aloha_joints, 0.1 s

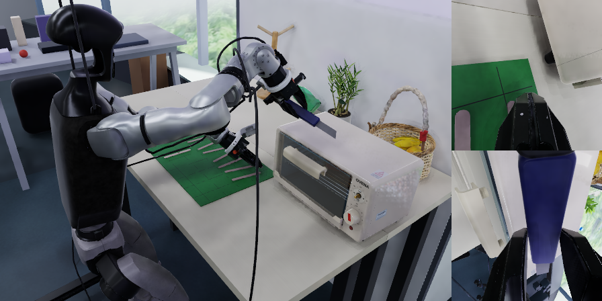R joints -111 -56 78 22 -9 37 75, 414 -210 257, 57 -20 -80, 80 -7 59, 23. L joints -67 -5 12 56 -23 46 -9, 415 -72 31, 52 -64 -57, -27 -76 60, 0. Camera -168 -792 634, 47 72 -52, 84 -54 0
[-1.162, -0.088, 0.215, 0.986, -0.400, 0.799, -0.157, 0.00, -1.943, -0.977, 1.356, 0.388, -0.163, 0.651, 1.317, 0.29]

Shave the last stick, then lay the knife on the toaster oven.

[-1.162, -0.088, 0.215, 0.986, -0.400, 0.799, -0.157, 0.00, -1.911, -0.819, 1.436, 0.768, -0.234, 0.478, 1.241, 0.00]
